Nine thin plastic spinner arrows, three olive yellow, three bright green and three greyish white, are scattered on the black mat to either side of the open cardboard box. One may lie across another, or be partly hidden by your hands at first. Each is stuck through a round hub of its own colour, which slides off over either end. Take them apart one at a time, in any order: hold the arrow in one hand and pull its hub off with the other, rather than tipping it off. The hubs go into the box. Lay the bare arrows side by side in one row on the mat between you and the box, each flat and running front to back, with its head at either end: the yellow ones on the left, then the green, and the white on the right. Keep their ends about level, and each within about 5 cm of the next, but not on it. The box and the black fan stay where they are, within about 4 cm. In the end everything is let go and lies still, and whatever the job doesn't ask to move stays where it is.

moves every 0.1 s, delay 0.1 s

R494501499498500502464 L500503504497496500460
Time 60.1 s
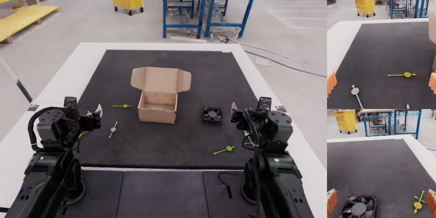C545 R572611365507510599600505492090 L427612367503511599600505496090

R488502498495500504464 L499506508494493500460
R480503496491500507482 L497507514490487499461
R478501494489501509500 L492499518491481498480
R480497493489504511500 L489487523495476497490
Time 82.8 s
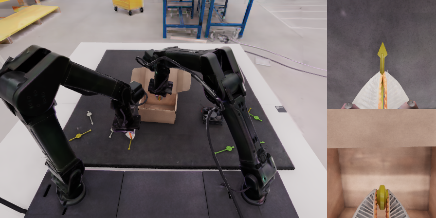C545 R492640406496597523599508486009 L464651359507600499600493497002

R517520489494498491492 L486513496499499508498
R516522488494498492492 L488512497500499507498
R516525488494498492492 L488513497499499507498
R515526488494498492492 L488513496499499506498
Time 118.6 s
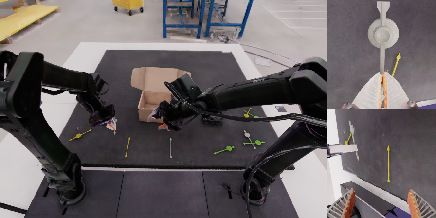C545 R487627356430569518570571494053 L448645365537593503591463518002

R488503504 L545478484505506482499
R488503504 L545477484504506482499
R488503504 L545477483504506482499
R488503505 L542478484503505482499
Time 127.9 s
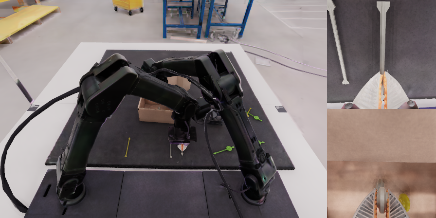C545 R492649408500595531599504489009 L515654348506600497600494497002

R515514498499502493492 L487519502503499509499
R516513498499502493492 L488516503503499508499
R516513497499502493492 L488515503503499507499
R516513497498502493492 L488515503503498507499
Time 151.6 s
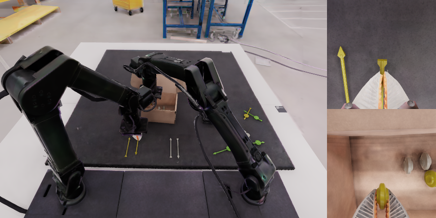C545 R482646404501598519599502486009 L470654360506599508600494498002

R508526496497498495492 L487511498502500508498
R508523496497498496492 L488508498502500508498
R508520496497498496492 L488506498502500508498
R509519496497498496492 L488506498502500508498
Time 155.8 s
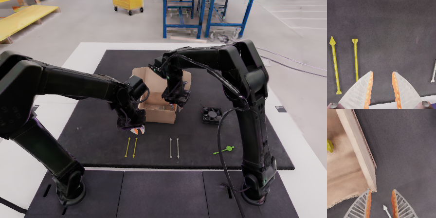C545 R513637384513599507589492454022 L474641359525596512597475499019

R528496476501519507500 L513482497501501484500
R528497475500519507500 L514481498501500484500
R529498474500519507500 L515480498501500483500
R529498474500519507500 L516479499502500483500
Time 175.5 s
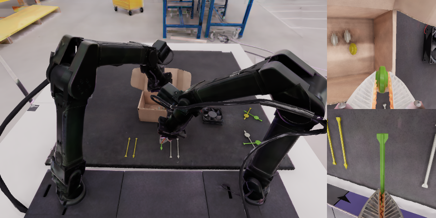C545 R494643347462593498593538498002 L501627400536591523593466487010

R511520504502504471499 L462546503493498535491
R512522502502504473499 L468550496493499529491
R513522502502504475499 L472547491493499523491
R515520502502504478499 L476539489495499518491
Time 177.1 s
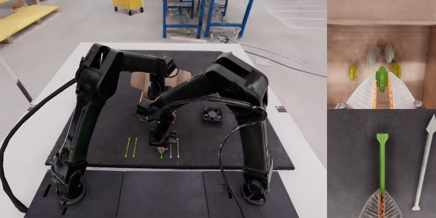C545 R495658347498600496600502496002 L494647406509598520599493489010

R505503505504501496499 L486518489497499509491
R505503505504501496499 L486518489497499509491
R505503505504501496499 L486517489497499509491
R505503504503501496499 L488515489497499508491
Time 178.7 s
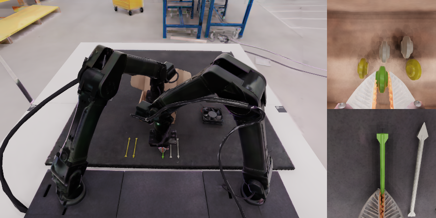C545 R496659348502600500600498495002 L490652403501599517599501489010

hold
R500500500499500500519 L501499501500500499514
R500499500499500500519 L501499501500500499513
R500499500499500500513 L501499501500500499510
hold
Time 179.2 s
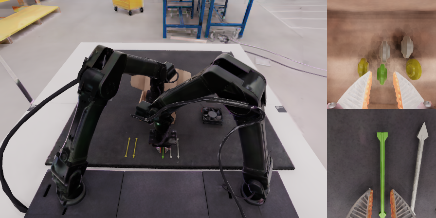C545 R496659348502600500600498495019 L490652403501599517599501489021

R500488500 L501493501
R501477500 L501487500
R512472505499502500500 L501477501
R525469509499504500500 L503467503
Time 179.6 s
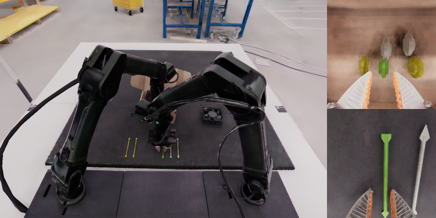C545 R495658348502600500600498495019 L490652402500599516599502489021

R536474513499505500500 L504458504502500498500
R545482515499506499500 L503455503502500498500
R551492511497504497500 L501453500502500498500
R550495509497503497500 L501450498502500497500
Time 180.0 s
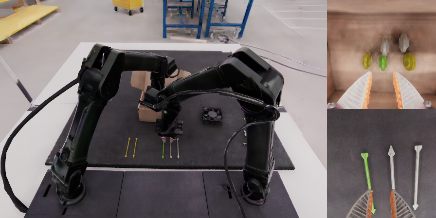C545 R503651355500600502599500487019 L490646403499599515599503489021

R548494510498503498500 L501450494503499494500
R546492511498503499500 L502449490504499492500
R545492512498502499500 L502454485504499489500
R544493512498502499500 L502462480503499487500
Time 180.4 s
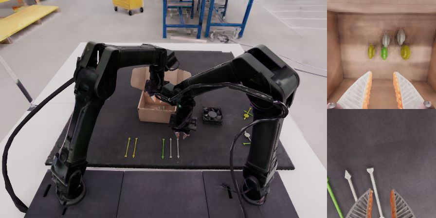C545 R517651361501600500598499479019 L490636402501599516599501490021

R545494509498502499500 L503474476502499486500
R545494508498502499500 L507479479503498484500
R545494508498502499500 L511481483505498482500
R544494508498502500500 L514480486507498481500
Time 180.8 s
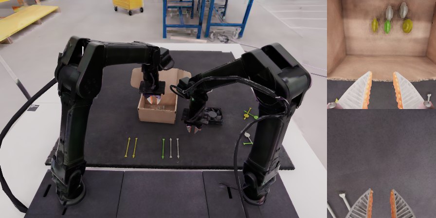C545 R529650367501600500596499472019 L487633392506599512600495492021

R544494507498502499500 L515478487508498480500
R543494506498502499500 L516478487508498479500
R542493506498501500500 L517478488508498479500
R542493508498501500500 L517478488508499479500
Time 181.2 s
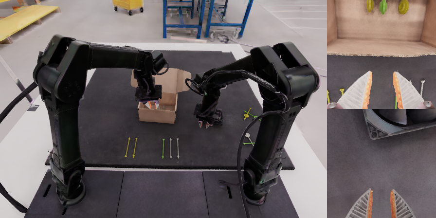C545 R542650373501600500594499465019 L486632384517598513599484495021

R541492510498502500500 L517478488508499479500
R539492513499502500500 L517478487508499479500
R538493514499502500500 L516478487508498478500
R538496512497502500500 L517477487508498478500
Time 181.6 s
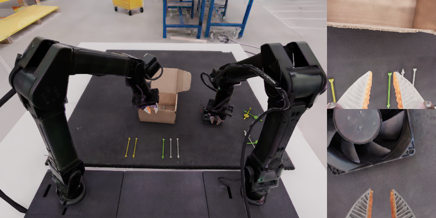C545 R555648379501600501591500458019 L486632377528595515596472497021

R539498511496502500500 L517477488508498478500
R539498511496502500500 L517477488508499478500
R539498511497502500500 L517477488508499478500
R538498510496502500500 L516477487507499479500
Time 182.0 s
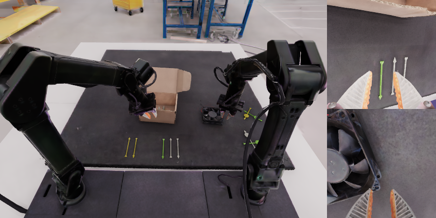C545 R568648385501600502588500452019 L486631370539590517592461499021

R538498510496502500500 L517476487508499479500
R538498511496503501500 L516476487508498478500
R538498509496503501500 L516477486508498478500
R538498509496503501500 L515476487507498478500
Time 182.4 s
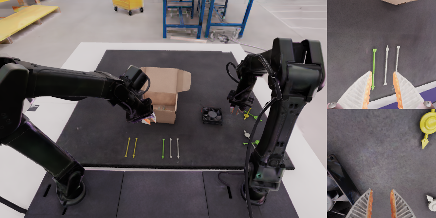C545 R580647392501600502584500446019 L486631362549585520587450501021

R525499502496501501500 L516476495507499482500
R522499501496500501500 L516476496507500482500
R520500500495500501500 L515477496508500483500
R523500503496501501500 L513478492507500483500
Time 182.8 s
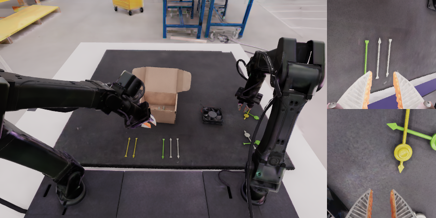C545 R589647396501600502582500443019 L486630358556580522581442503021

R518500499496501501500 L514477497507500485500
R515500496496501501500 L514476500507501486500
R512500496496500501500 L513478500507501487500
R512500497496500501500 L512479498507501487500
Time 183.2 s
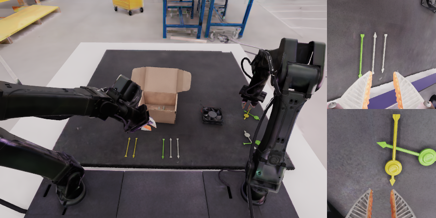C545 R594647399501600501580500441019 L487630355560576524578437504021

R513501496496500501500 L512479498507501487500
R512501496496500501500 L512479500507501487500
R511501496496500501500 L512479501507501488500
R511500496497500501500 L511479500507501488500
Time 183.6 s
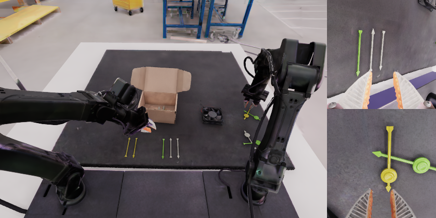C545 R598647400501600501579500439019 L487630353562574525576435505021

R511500495497500501500 L512478500507502488500
R508501494496499501500 L511479502507502489500
R505501494496499501500 L511479503507502489500
R503501493496499501500 L511480503507502490500
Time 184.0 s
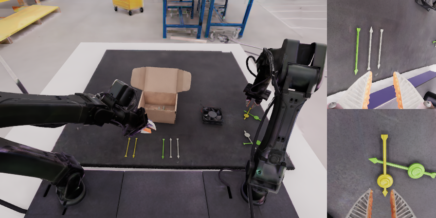C545 R600647401501600501579500438019 L487629352564573526574433505021

R503501492496499501500 L511480503506502490500
R503501492497499501500 L511480504506502490500
R503501493497499501500 L510482504506502492500
R503501494 L507488503505501494500
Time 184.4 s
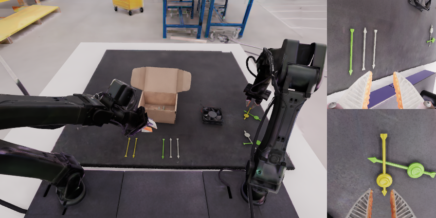C545 R600647401501600500579499438019 L488627352567569527571430503021

R502501495 L505493503503501496500
R500501497 L503496502
R500500499 L501498502
hold
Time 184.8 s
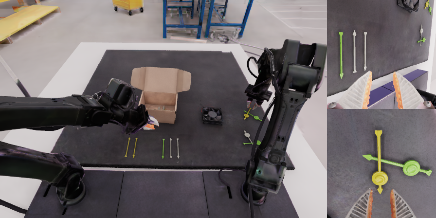C545 R601647399500600498579499439019 L490624352571565528568426499021

hold
hold
hold
R503503506500500500513
R507507511500499500513
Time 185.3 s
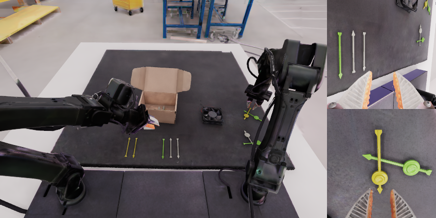C545 R601647400500600498579498439022 L490624352571565528567426499021

R511512517500499500507
R512513517
R511512515
R506507509
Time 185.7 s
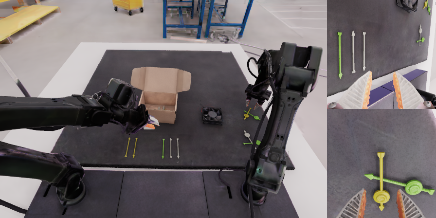C545 R604651405500600498580499440032 L490624352571565528567426499021

R503507505
R502508502
R502509503
R503510504
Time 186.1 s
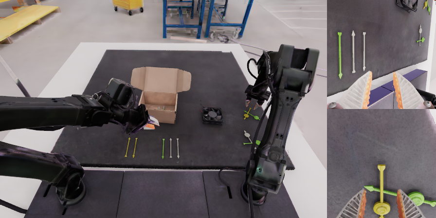C545 R605653407500600497580498440032 L490624352571565528567426499021

R504509506
R504508507
R504508508
R504506507503499499500
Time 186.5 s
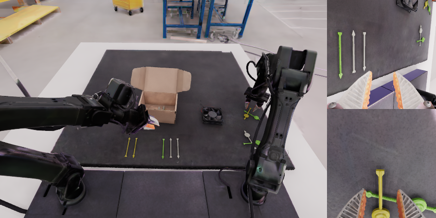C545 R605656406499600495580498440032 L490624352571565528568426499021

R504504508503499499500
R504502508504500499500
R504502508504500499500
R503502508504500499500
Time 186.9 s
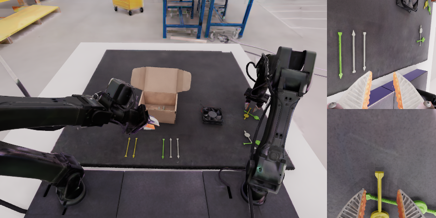C545 R605657406499600495580498441032 L490624352571565528568426499021

R503502508504500499500
R502502507503500499500
R501502505
R500501502
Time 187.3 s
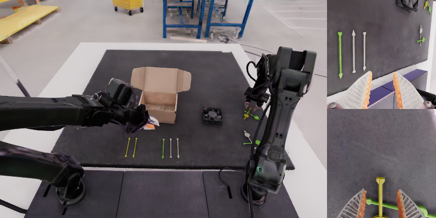C545 R606657408500600497580498441032 L490624352571565528568426499021

hold
hold
R500504499
R499507499
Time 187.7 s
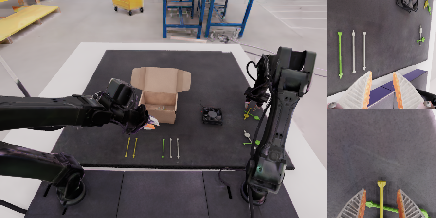C545 R606657409500600498580499440032 L490624352571565528568426499021

R499509499
R499511498
R499509497
R498507496
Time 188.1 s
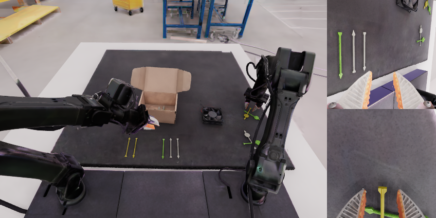C545 R607659409501600499580499440032 L490624352571565528568426499021

R498505495
R498504494
R498504494
R497504494
